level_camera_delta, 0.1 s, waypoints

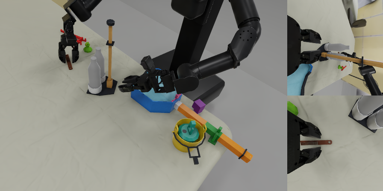R -353 846 1040, -5 98 -21, -92 -13 -37, 39. L -11 734 765, -79 50 34, 40 0 92, 29. Camera 865, 9 72 69, 99 -13 0

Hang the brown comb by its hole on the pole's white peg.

R500505500499500500461 L500500500500500500501
